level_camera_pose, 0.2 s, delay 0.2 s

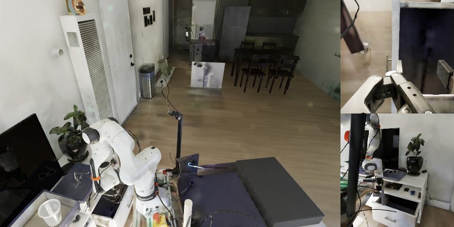R -457 1313 918, -1 100 1, -98 -1 18, 50. Camera 1743, 0 52 85, 100 0 0
R386828480499600501402499518050

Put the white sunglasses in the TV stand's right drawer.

R378789481500600500400500492050
